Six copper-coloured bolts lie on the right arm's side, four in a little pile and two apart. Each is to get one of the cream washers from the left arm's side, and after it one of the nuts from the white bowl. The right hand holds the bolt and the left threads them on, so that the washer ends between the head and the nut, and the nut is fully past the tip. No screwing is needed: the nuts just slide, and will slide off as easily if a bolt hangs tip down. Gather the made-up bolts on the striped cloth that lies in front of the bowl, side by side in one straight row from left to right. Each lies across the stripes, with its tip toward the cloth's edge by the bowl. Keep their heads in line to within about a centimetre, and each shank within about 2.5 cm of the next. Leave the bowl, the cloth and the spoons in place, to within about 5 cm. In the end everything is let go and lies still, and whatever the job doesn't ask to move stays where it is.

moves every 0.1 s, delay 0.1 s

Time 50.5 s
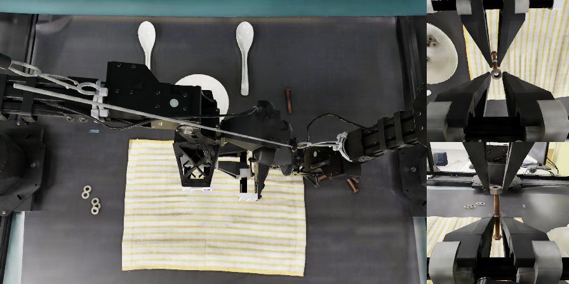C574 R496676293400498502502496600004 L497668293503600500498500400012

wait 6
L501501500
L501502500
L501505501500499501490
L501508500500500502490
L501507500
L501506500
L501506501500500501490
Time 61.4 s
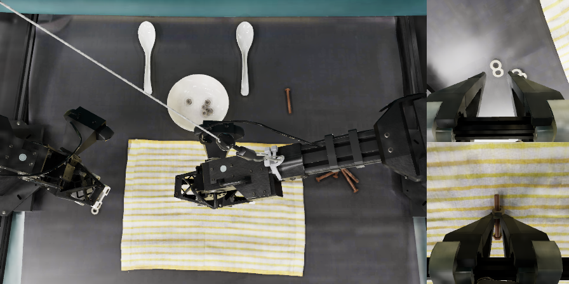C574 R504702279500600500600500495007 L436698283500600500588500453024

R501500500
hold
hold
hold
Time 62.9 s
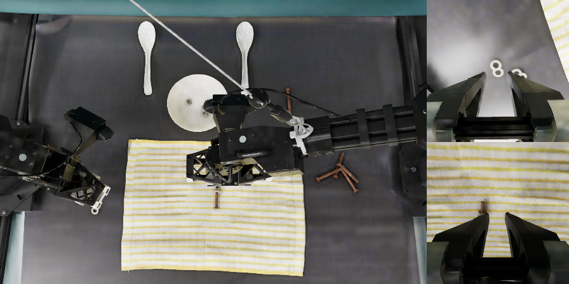C574 R511690288501600500600499502018 L436698283500600500588500453024

R519486533500494503500
R521488535500493502500
R519488533501494502500
R520490533501494503500
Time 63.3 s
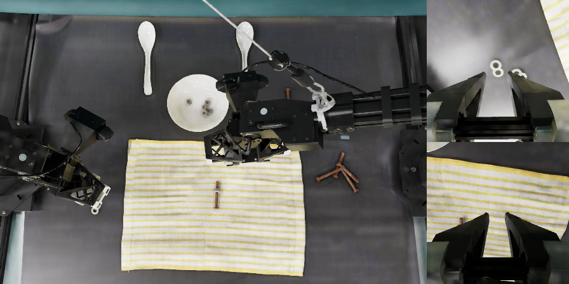C574 R520688299502600499599498512018 L436698283500600500588500453024

R521492535501494503500
R519492533500494503500
R520494536500495502500
R522496536501495502500
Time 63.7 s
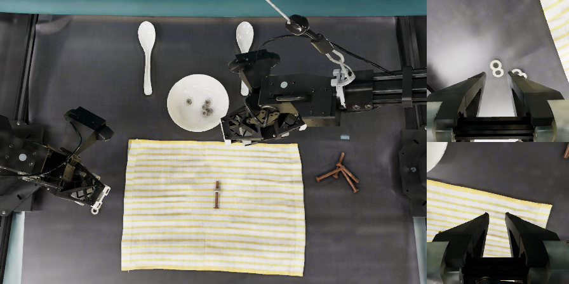C574 R527688308502600499598498520018 L436698283500600500588500453024

R520496533501496502500
R520497534501496502500
R521499535501495502500
R521499534501496502500
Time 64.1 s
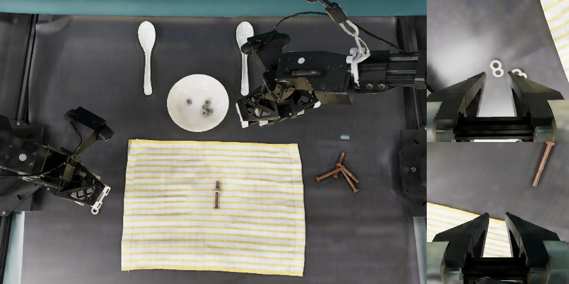C574 R535689318503600499596497527018 L436698283500600500588500453024

R518501531501497503500
R515502526501497503500
R513502522501496502500
R510501519501497502500
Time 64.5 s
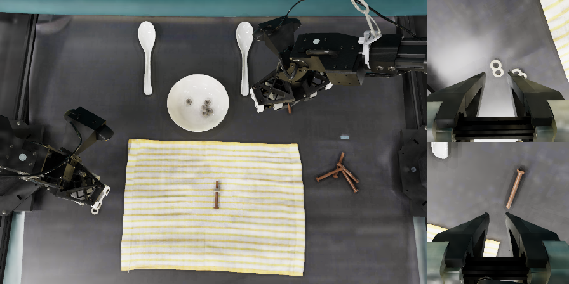C574 R542692328503600499594498533018 L436698283500600500588500453024

R508499517501498502500
R505498512
R503499510501498502500
R503501509501497502500
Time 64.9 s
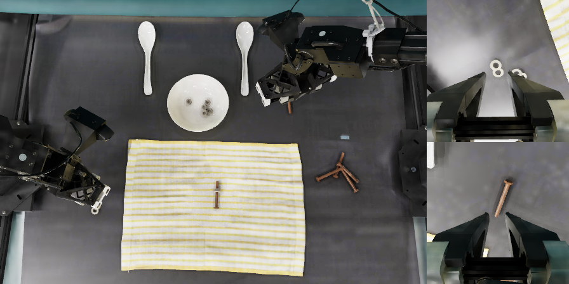C574 R544693331503600499593498535018 L436698283500600500588500453024

R503503510501496502500
R503504509501497502500
R504505509500497501500
R503505509500497501500
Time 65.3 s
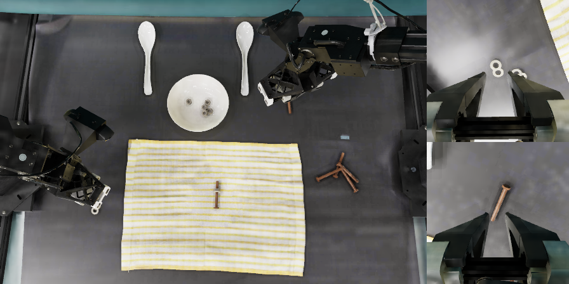C574 R545694332502600500592499540018 L436698283500600500588500453024

R503504507500476501500
R502502505500455501500
R501501504500443501500
R501501504500442500500
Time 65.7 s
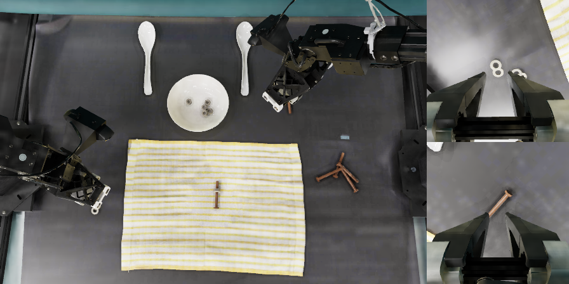C574 R545695333502600500569499572018 L436698283500600500588500453024

R501501504500442500500
R500500503500441501500
R499500503500441501500
R500500502500441501500
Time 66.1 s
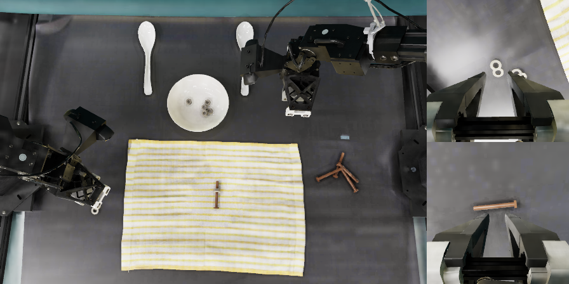C574 R546695334502600500498500600018 L436698283500600500588500453024

R500500502500441501500
R500499502500441501500
R500499502499441501500
R500499502499441501500
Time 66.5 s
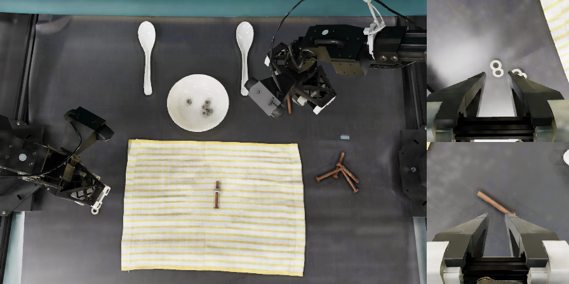C574 R545696334502600501421501562018 L436698283500600500588500453024

R500499502499441501500
R500499502500441501500
R500499502500464501500
R501499502500487501500
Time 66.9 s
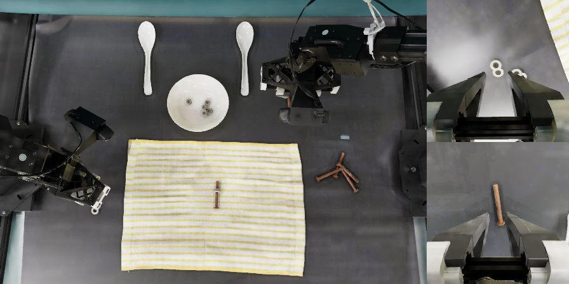C574 R545696334501600501400501502018 L436698283500600500588500453024

R500499502
R500498501
R501498502
R500498502
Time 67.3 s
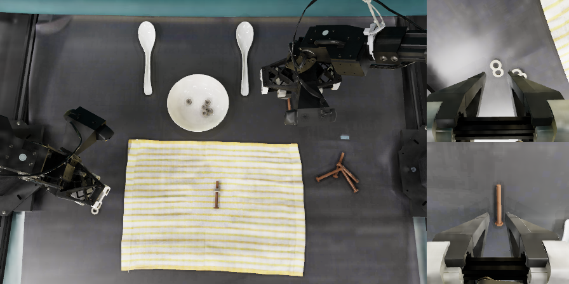C574 R545696334501600501400501495018 L436698283500600500588500453024

R501498502
R500498502
R500498502
R500498501
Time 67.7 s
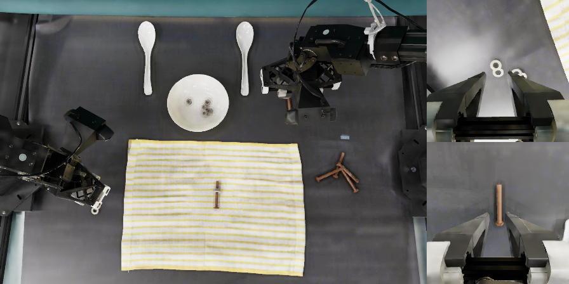C574 R545696334501600500400501495018 L436698283500600500588500453024

hold
hold
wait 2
R498505498500498500500 L500503502500496499500
R495510495500497500500 L499506505500491500500
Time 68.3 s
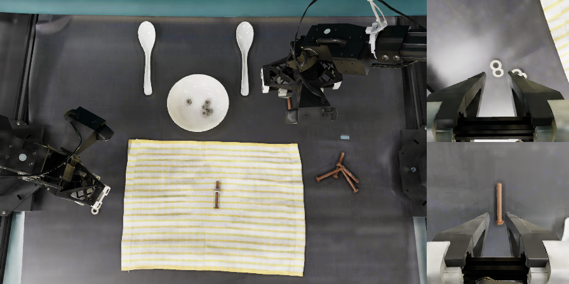C574 R545695334500600501400500495018 L436698283500600500589500454024

R496509495 L500505505500492500500
R499513495 L499507504500494501500
R499516494 L499508502500496501500
R500514494 L498507502500497501500
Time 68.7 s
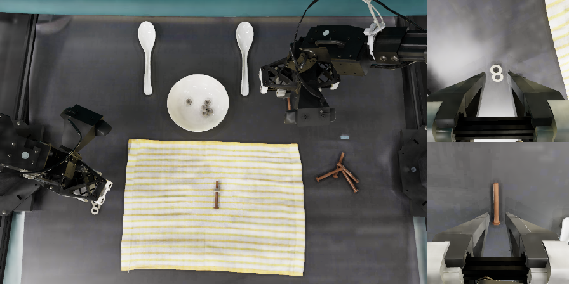C574 R544697335499600501400499495018 L436700284500600500592500461024

R500513494 L498508501
R500514494 L499509501
R500513495 L499507501
R501512496 L498507500
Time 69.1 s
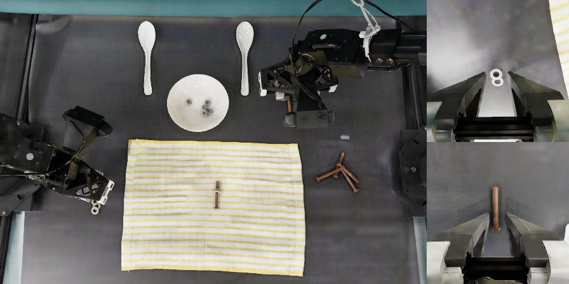C574 R544700335499600501400499494018 L436702284500600499592500462024

R503513497 L497507499
R504512498499500498500 L496507499500500500500
R503510498 L497504499
R502507498 L498502499
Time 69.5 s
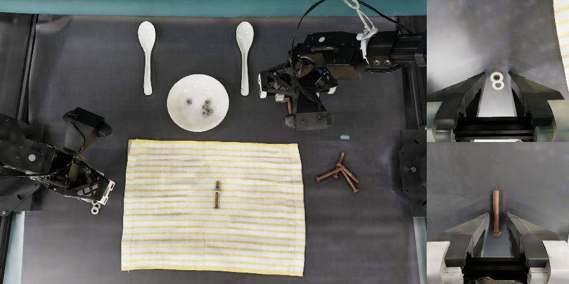C574 R544702334499600501400499494018 L436703284500600499593499463024

R502507498 L498502499
R502506498 L499502499
R502506498 L498502499
R501504498 L498502499
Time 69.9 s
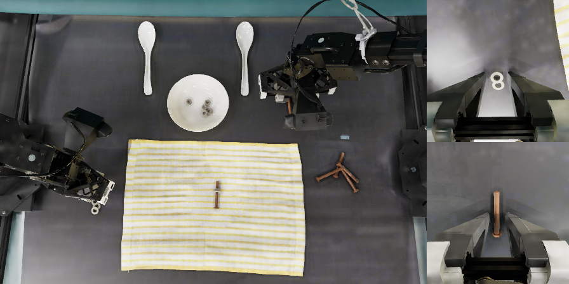C574 R544702334499600501400500494018 L436703284500600499593499463025

R501503499 L498502499
R501502499 L498502499
L498502499
R500502499 L498502499
L498502499
L498502499
R501502499 L498502499
L498502499
L497502499
L498502499
R501502499 L499502499
L498502499
L498502499
R500502499500500500482 L498502499500501501475
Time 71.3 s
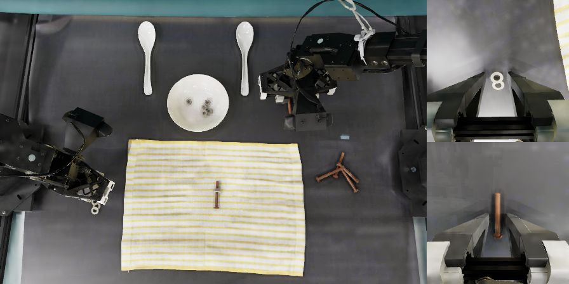C574 R545703334500600501400500494018 L436703284500600499593499463025

R500502499500500500482 L498502499500501501475
R502502499500500499494 L498502499500500500486
R502502499 L498502499500500500486
R501502499 L498501499500501500486
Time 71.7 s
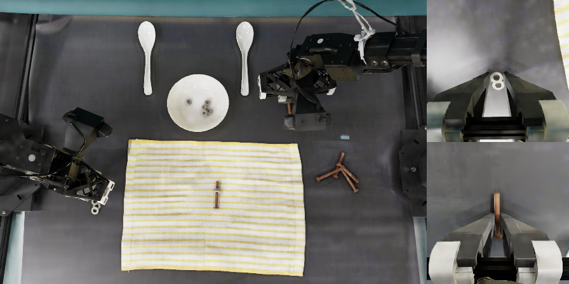C574 R544703334499600501400499494004 L436703284500600499593499463014

R502502499
R497492502500500501497 L503494498500500499490
R492484504501500502497 L508487497500501498490
R491476501501498502497 L509479499500499498490
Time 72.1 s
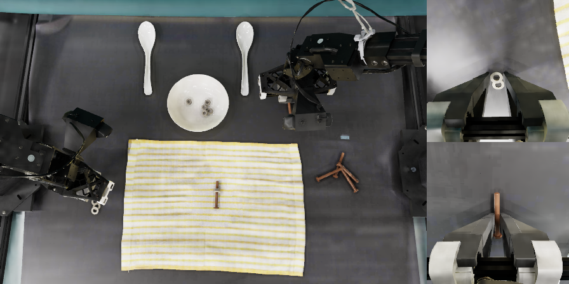C574 R545703334500600501400500494004 L436703284501600499593499462014

R488469499502497504497 L511474502500498497490
R489467497503502507497 L511474503500501498490
R491468495504507509497 L512474503500504498490
R490469495505512513497 L513476504500507498490
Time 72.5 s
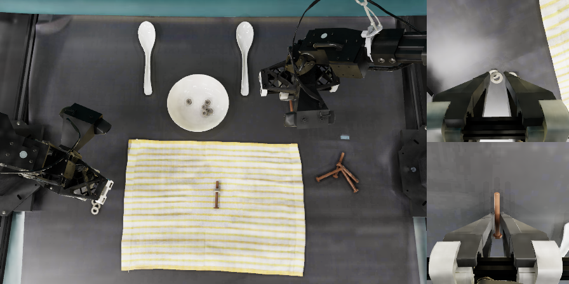C574 R544697333499600501400499496004 L437696283501600499592499461014

R490471496506515515497 L513477503500509499490
R488473494505516517497 L515478503500510499490
R486473494504515518497 L517479503500510499490
R484474492503515518497 L518479504500510498490
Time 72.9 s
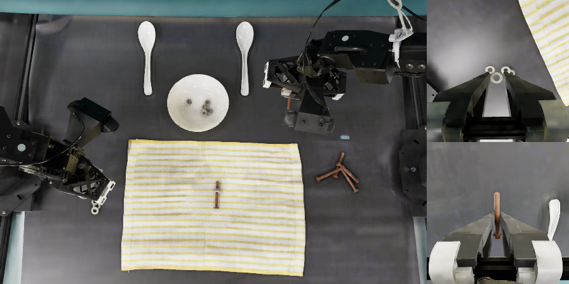C574 R542689332485599508403484516004 L441690284501600499587499450014

R482474490503514519497 L519481504500510498490
R480476488502513520497 L520481504500510498490
R479477488501513521497 L521481504500510498490
R479479487499513521497 L522481504500509498490
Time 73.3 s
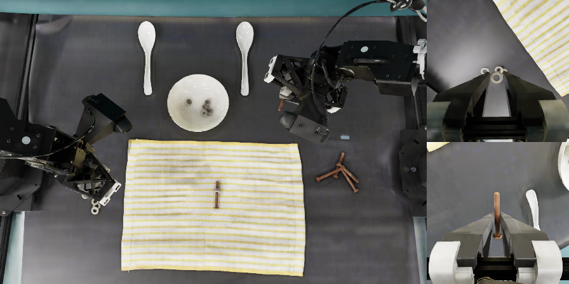C574 R538684329468594514412465533004 L446684285502600499579498439014

R478480486498512521497 L522482504501510498490
R477480485497511521497 L522482505501510498490
R477482484496511522497 L523482505501510498490
R476482484494510522497 L524482506500510498490
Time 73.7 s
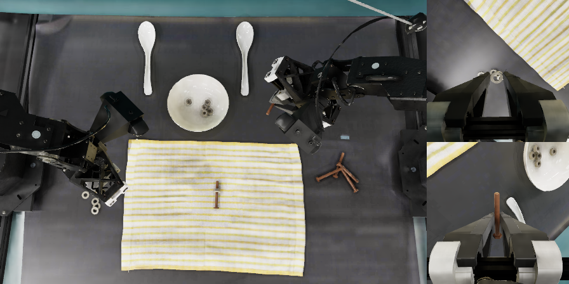C574 R532680324451585518429449548004 L451680285502600499571498429014

R477483484493510522497 L524482506500510497490
R477484484492510522497 L525482506501510497490
R476485483492509522497 L525483506501509497490
R476486482491508522497 L525483506501510497490
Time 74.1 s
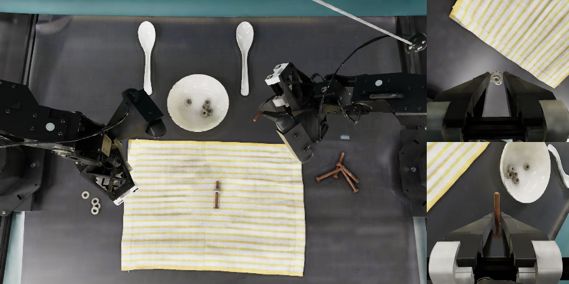C574 R524677318433572518451439563004 L459675287503600499559498419014

R477488483489508521497 L525483506501510497490
R478492483488507520497 L526484507501510497490
R477493483488505520497 L526483506501510497490
R477494482488503520497 L526484507501510497490
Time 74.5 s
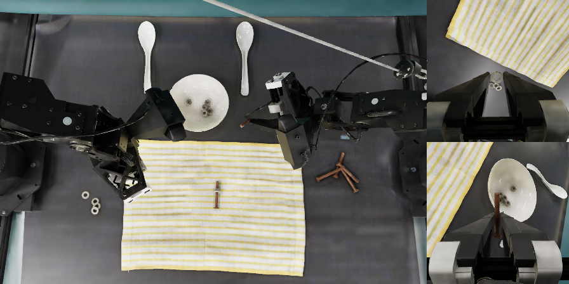C574 R519676313421559517471440575004 L465672288504600499549498413014

R477494482487503520497 L526484507501511497490
R478494481487503519497 L527484507501511497490
R478494481486503519497 L526484507501510497490
R479495481485502519497 L527484507501510496490
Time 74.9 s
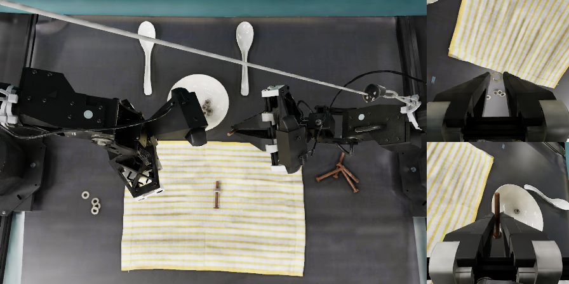C574 R511676307410542512489450586004 L474669289504600499535498406014

R479494482484502519497 L527485507501511496490
R479495482484501518497 L527485508501511496490
R479495482484500518497 L527486508501510496490
R477492482484499519497 L527486508501510496490
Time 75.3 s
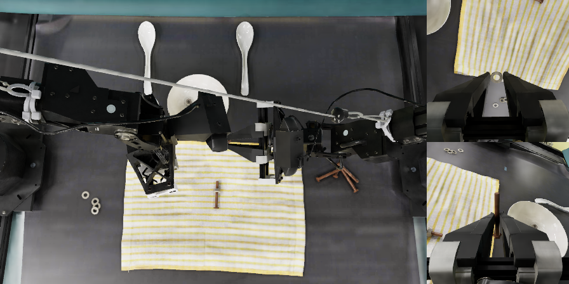C574 R506678302405529509498466594004 L481667290505600499522498403014

R476491481484499519497 L527488508501510496490
R482490486490499514497 L519489506501507497490
R486489490491499513497 L518489506501506497490
R488489492490499513497 L518490506501506496490
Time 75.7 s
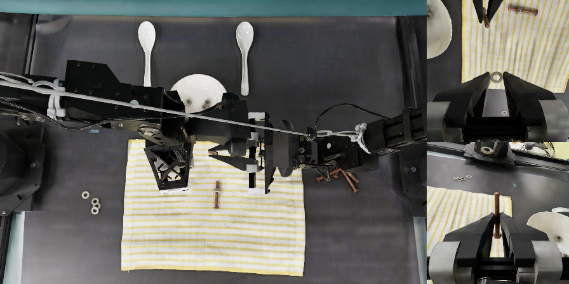C574 R501679297401515505502483598004 L487667291506600500511499401014

R488490492490499513497 L518490507501506496490
R491490493494499510497 L514490505500504496490
R492489493496498508497 L512490506500503496490
R492488494496498508497 L511491505500502497490
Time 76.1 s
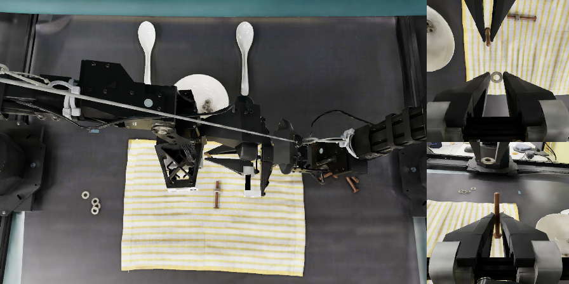C574 R499680296400507504503493600004 L491667292506600500504499400014

R492488495496499508497 L512491505500502497490
R493488495495499508497 L513491504500503496490
R493489494495499508497 L513492505500503496490
R493488495497499507497 L511491504500502496490
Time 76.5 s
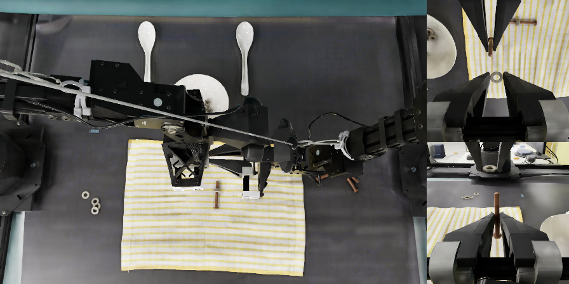C574 R498680295400503503503499600004 L494668293506600500500500400014

R494488496498499506497 L509490505500500496490
R495489496499499505497 L507488504500500496490
R495488496500499505497 L506487504500500496490
R495489497500499504497 L505488503500500496490
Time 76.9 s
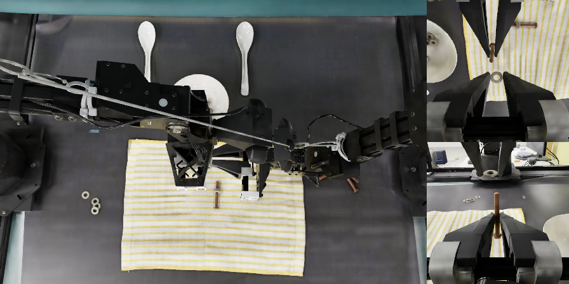C574 R497680295400501503503501600004 L495669293506600500499500400014

R496489496500499504497 L505488503500500496490
R497490497500499503497 L504489503500499497490
R498492498 L502491502
R498494499 L501493501
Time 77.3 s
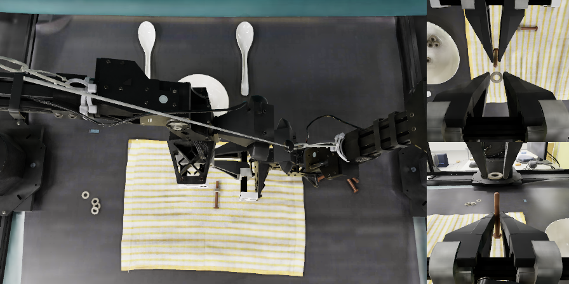C574 R497679294400499502502501600004 L496668294508600500499500400014

R499494500 L500495500
R499496500 L500496500
R500496500
R500497500
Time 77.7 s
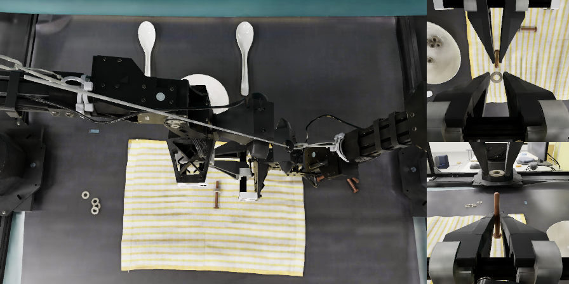C574 R496678294400498502502501600004 L496666294509600500499500400014

hold
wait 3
L501503500
L503505500
L504507500
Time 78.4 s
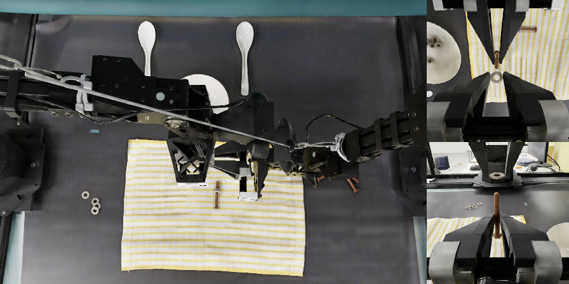C574 R496677294400497502502501600004 L497666294510600500499500400014

L504509500
L503511499
L502514500
L501513500
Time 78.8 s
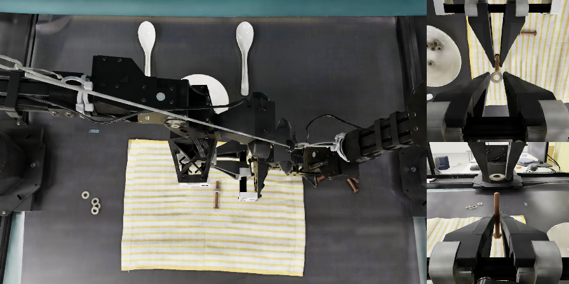C574 R496677294400497502502501600004 L498666294512599500499500400014

L500512500500501503490
L499511500500501503490
L498511500500500503490
L499509500
